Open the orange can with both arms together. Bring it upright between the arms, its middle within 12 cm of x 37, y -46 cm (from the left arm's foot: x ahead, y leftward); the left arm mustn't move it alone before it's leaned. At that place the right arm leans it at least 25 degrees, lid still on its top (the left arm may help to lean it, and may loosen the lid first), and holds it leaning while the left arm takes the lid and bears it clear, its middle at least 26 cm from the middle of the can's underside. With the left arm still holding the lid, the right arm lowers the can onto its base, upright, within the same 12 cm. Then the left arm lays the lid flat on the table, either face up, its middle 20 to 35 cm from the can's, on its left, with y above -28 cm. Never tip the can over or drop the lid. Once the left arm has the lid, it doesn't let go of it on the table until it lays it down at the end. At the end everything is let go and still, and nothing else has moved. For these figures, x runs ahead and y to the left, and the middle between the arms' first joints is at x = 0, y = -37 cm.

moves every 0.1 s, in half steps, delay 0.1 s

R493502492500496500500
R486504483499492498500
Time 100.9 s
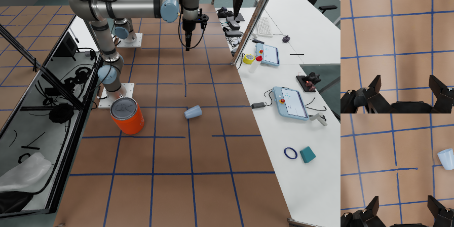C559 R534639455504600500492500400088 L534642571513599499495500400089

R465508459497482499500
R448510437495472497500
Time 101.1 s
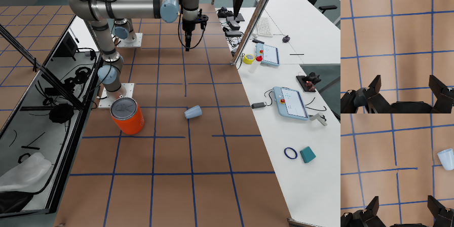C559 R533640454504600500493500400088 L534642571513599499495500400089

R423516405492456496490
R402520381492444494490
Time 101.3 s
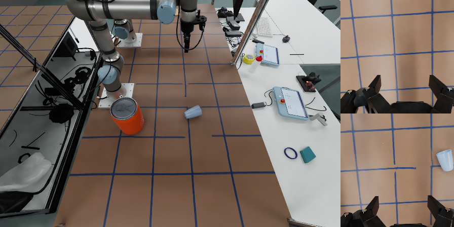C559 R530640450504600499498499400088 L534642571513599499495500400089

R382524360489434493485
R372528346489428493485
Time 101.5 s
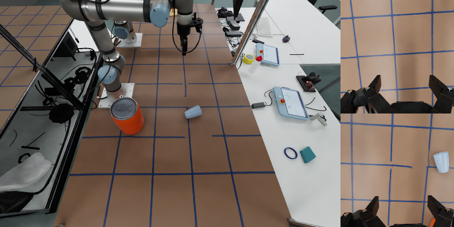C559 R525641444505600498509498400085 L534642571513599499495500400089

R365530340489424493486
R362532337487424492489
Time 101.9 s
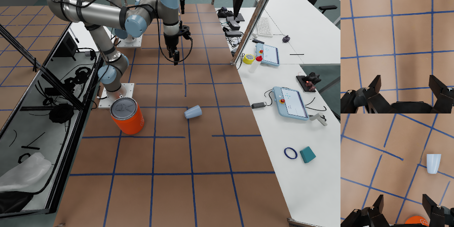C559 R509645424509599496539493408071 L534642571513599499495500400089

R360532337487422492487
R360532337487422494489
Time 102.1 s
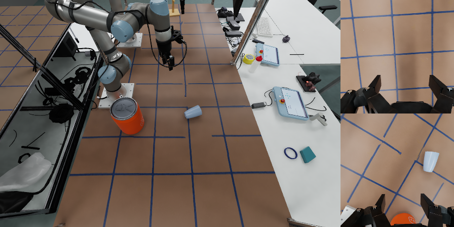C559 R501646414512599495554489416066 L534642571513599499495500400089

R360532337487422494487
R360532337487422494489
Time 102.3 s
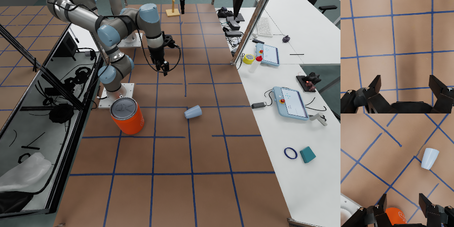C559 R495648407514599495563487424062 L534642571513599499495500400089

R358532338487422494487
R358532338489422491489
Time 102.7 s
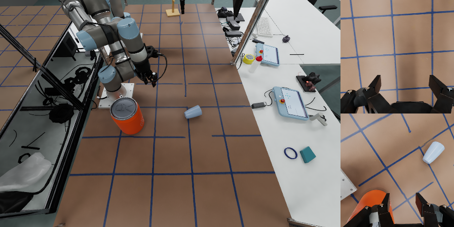C559 R478651387518598495584482448051 L534642571513599499495500400089

R368530350489428491490
R379528363489434493492
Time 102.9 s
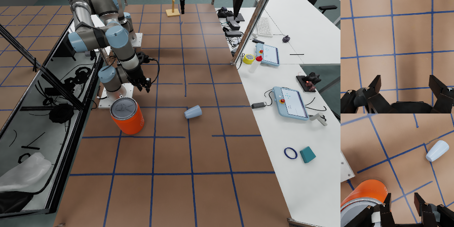C559 R469654376521598497592479466044 L534642571513599499495500400089

R404522393492448494494
R427516419492460496495
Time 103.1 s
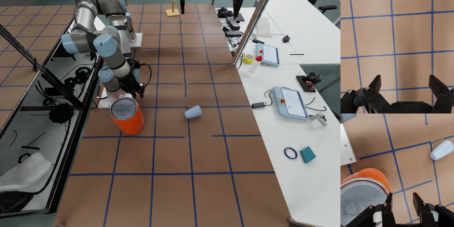C559 R461655367523597497595477480040 L534642571513599499495500400089

R454510450495474497500
R474506471497486499500
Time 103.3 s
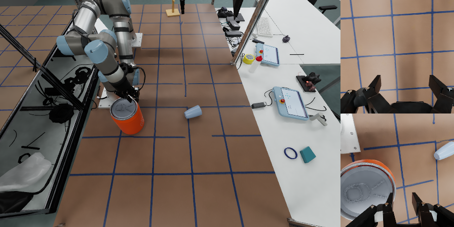C559 R456657362524597498596476489037 L534642571513599499495500400089

R486502483497492499500
R493500492
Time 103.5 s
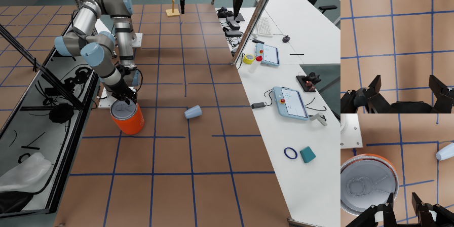C559 R454657360524597498597476493036 L534642571513599499495500400089

R496500495
hold
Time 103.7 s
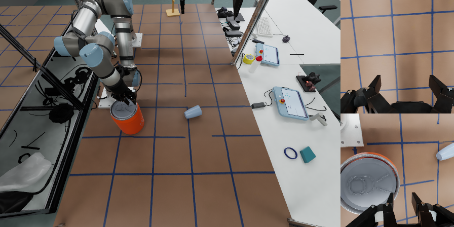C559 R454657359524597498597475494036 L534642571513599499495500400089

hold
hold
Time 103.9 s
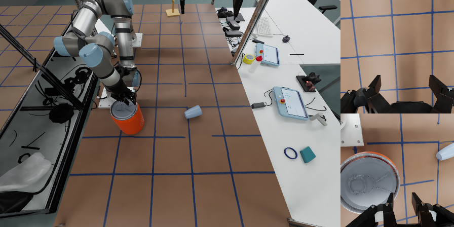C559 R454657359525597498597475494036 L534642571513599499495500400089

hold
hold
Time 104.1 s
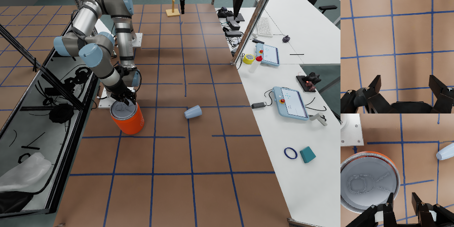C559 R454657359525597498597475494036 L534642571513599499495500400089

hold
R501512504
R502524508
R506554513
R510582518500496500500
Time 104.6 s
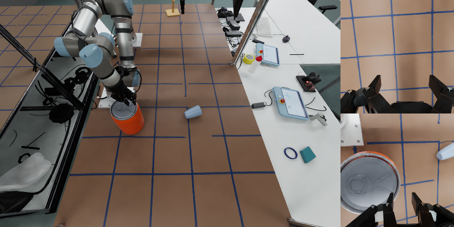C559 R454658359525597498597475494036 L534642571513599499495500400089

R514598518
R518606515
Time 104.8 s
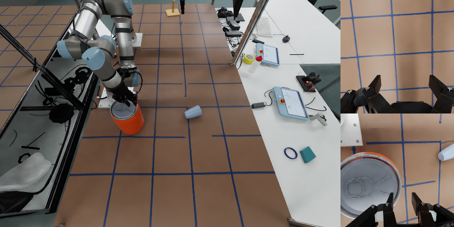C559 R454663360525597498597475494036 L534642571513599499495500400089

R520602510
R521598506
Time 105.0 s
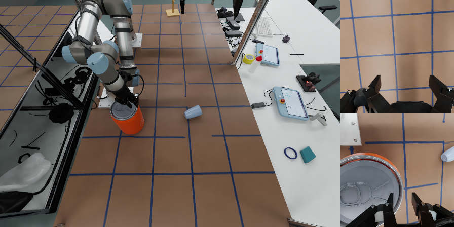C559 R455669361525597498597475495036 L534642571513599499495500400089

R520584504
R518570503
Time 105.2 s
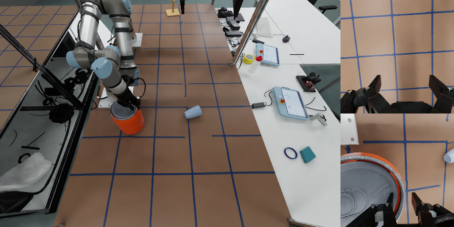C559 R456675361525597498597475496036 L534642571513599499495500400089

R511548503503500501464
R507530502503500501464
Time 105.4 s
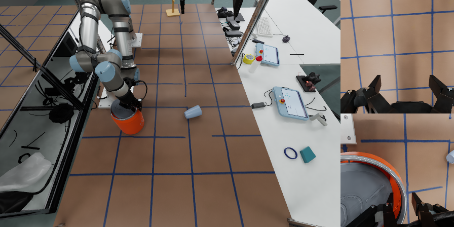C559 R458679361525597498597475496036 L534642571513599499495500400089

R504516501500500500464
R503506501
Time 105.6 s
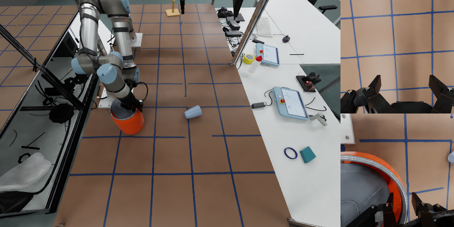C559 R458682361525597499597475495031 L534642571513599499495500400089

R503502501500500500474
R501500502500500500489
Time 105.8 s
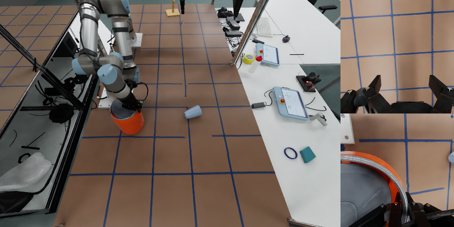C559 R458682361525597498597475495010 L534642571513599499495500400089

R501500502500500500491
R501500502500500500491
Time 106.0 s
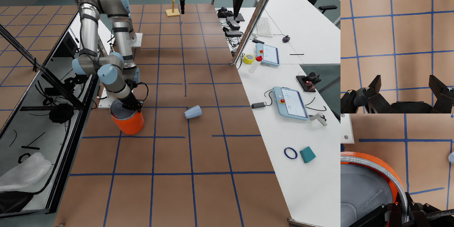C559 R458682361525597498597475495009 L534642571513599499495500400089

R501500502500500500491
R501490502
R499480503
R506456511502504499491
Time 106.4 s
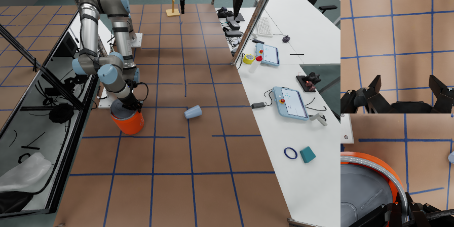C559 R458682361525597498597475495009 L534642571513599499495500400089

R510432518500508500491
R535438556500524500491
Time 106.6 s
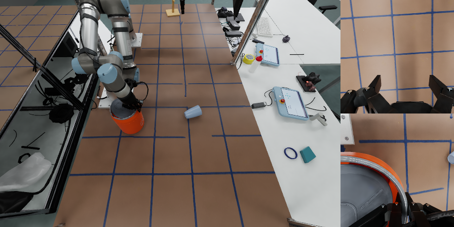C559 R458680362525597499597475495009 L534642571513599499495500400089

R558450593500540500491
R579468632500558500491
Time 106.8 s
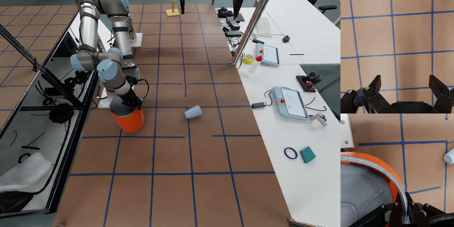C559 R460677364525597498596475491009 L534642571513599499495500400089

R594480657500568500491
R601490673500576500491
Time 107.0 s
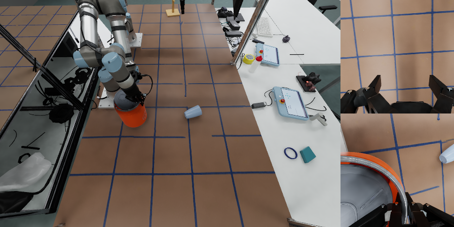C559 R465674371524597495595476481009 L534642571513599499495500400089

R606494682500580500491
R602496690497582499491
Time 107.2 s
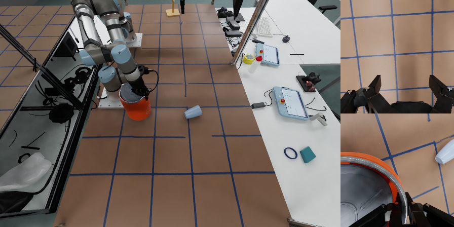C559 R471674381523597492591476466009 L534642571513599499495500400089

R600496697497584499491
R590496710497588499491
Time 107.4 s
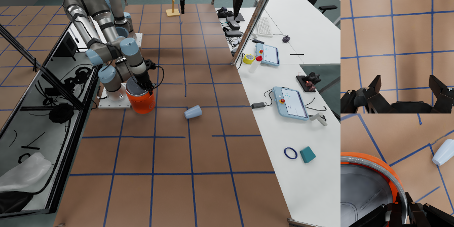C559 R476674391521597489585476453009 L534642571513599499495500400089

R583494721497592499491
R569492734497594499491
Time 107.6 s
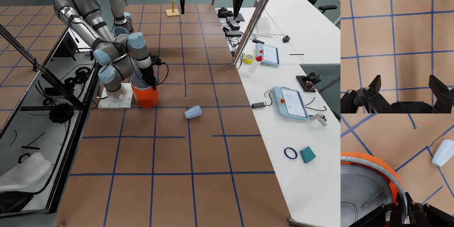C559 R481674401518597486577477441009 L534642571513599499495500400089

R554494748497598497491
R541494758497600497491
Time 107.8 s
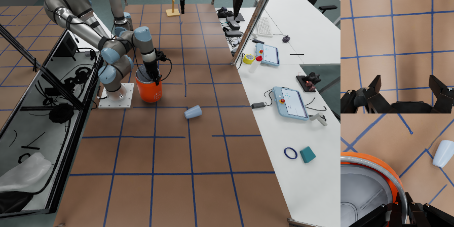C559 R485674412516597483567477430009 L534642571513599499495500400089

R529494766497602497491
R523498768497600497491
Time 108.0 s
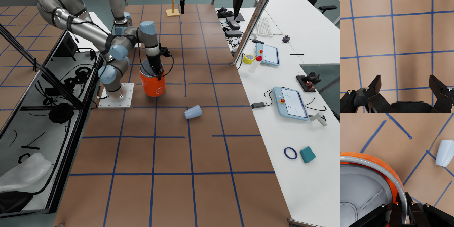C559 R488674423513597481555477420009 L534642571513599499495500400089

R517500768496600499491
R519510744496592499491
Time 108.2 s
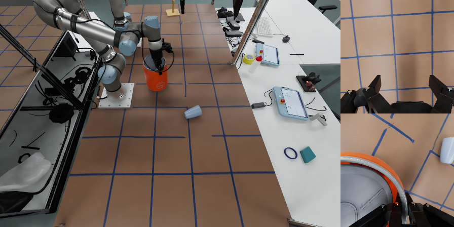C559 R489674432510597480545477414009 L534642571513599499495500400089

R519520719496582499491
R519524673496566499491
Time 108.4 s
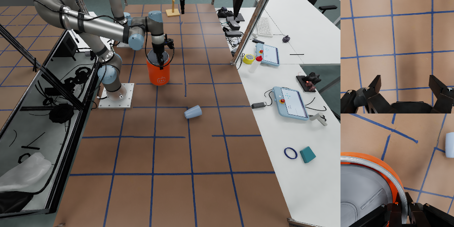C559 R490674445507597478529477407009 L534642571513599499495500400089

R517524627497548499491
R511518578497530499491
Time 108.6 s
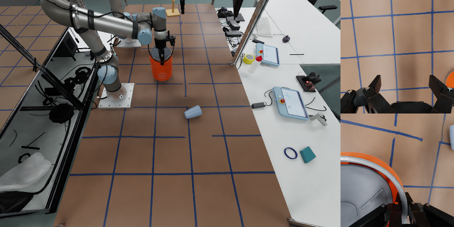C559 R492676461502597476510476403009 L534642571513599499495500400089

R506510544499516498491
R503504522500508500491
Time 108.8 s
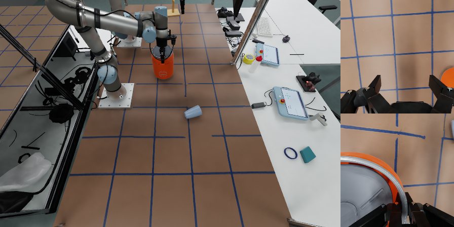C559 R492677466500597475503475403009 L534642571513599499495500400089

R503500510
R502498506
